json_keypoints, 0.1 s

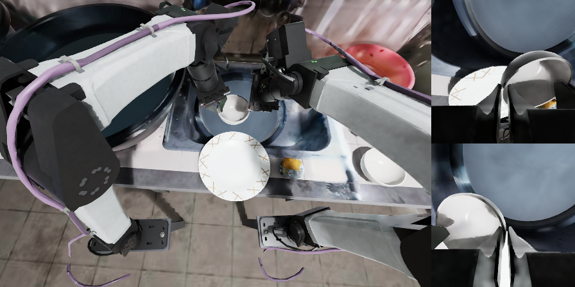R 344 -113 319, 53 20 -82, -1 -97 -24, 6. L 336 -16 321, 20 -17 -97, 33 -92 23, 7. Camera 42 4 752, 39 -2 -92, -2 -100 2
{"right": {"points": [279.9, -137.2, 417.5, 343.8, -100.5, 321.9, 343.4, -126.1, 315.5]}, "left": {"points": [312.5, 5.1, 437.2, 340.6, -28.2, 324.5, 331.7, -3.0, 318.2]}}

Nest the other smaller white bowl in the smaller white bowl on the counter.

{"right": {"points": [279.5, -136.5, 417.6, 343.9, -101.6, 322.0, 343.8, -120.9, 317.0]}, "left": {"points": [312.4, 5.2, 437.1, 344.1, -38.3, 327.0, 328.1, 7.1, 315.6]}}
